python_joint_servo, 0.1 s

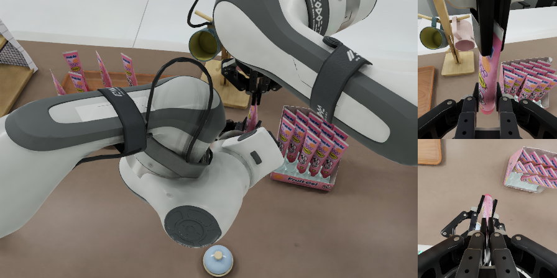R joints 71 10 -34 -82 4 91 33, 458 -24 337, 2 0 -100, 10 -100 0, 5. L joints -34 -7 -21 -130 89 151 -110, 464 -24 246, 85 -21 -49, -24 -97 -1, 24. Camera 2 2 851, 57 7 -82, 12 -99 -1
right.servo_j([1.236, 0.174, -0.599, -1.433, 0.067, 1.590, 0.577])
right.gripper.move(0.005)
left.servo_j([-0.593, -0.131, -0.365, -2.273, 1.561, 2.640, -1.916])
left.gripper.move(0.024)

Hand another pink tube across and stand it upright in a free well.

right.servo_j([1.232, 0.173, -0.594, -1.434, 0.068, 1.591, 0.571])
right.gripper.move(0.000)
left.servo_j([-0.596, -0.133, -0.364, -2.276, 1.560, 2.639, -1.917])
left.gripper.move(0.058)
